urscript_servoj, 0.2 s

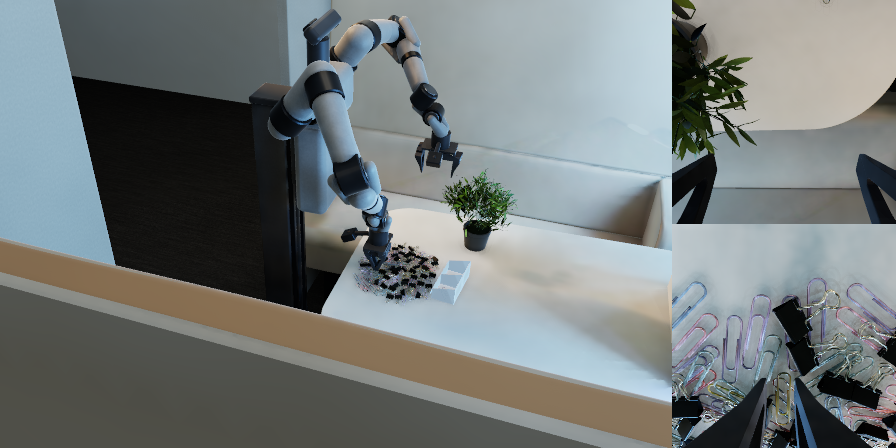R joints -51 35 -110 -104 -59 2 -51, 233 -66 18, -1 -2 -100, -1 100 -2, 17. L joints -53 74 -75 -141 -8 59 -58, 341 192 224, -2 2 -100, -100 -3 2, 89. Torso joints 680. Base. Camera 642 -1595 1248, -27 78 -56, 94 33 0
servoj([-0.8925, 0.6078, -1.9238, -1.8209, -1.0300, 0.0369, -0.8900]) # right
rq_move(206) # right
servoj([-0.9266, 1.2862, -1.3079, -2.4641, -0.1329, 1.0316, -1.0162]) # left
rq_move(2) # left
set_torso([0.680])
set_base([0.000, 0.000, 0.0000])

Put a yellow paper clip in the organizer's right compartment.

servoj([-0.8878, 0.6040, -1.9235, -1.8132, -1.0319, 0.0369, -0.8879]) # right
rq_move(203) # right
set_base([0.000, 0.000, 0.0001])
